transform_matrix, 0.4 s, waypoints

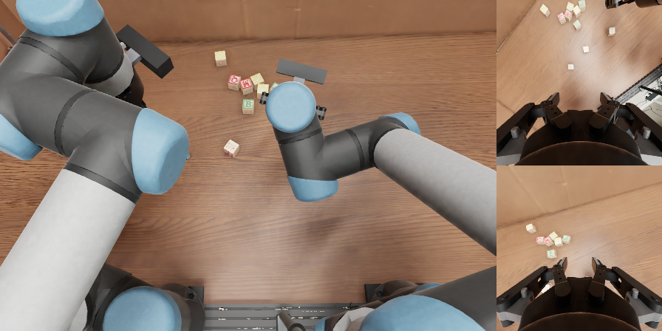R 450 -34 168, 49 -10 -86, -29 -95 -5, 53. L 325 250 331, 0 0 -100, -68 -74 0, 85. Camera 24 40 916, 35 4 -93, -1 -100 -4
right matrix: 0.818 -0.295 0.495 0.450 -0.281 -0.954 -0.105 -0.034 0.503 -0.053 -0.863 0.168; gripper: 0.053
left matrix: 0.737 -0.676 0.003 0.325 -0.676 -0.737 -0.003 0.250 0.004 0.000 -1.000 0.331; gripper: 0.085

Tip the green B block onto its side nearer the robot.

right matrix: 0.708 -0.086 0.701 0.514 -0.056 -0.996 -0.065 0.074 0.704 0.006 -0.710 0.060
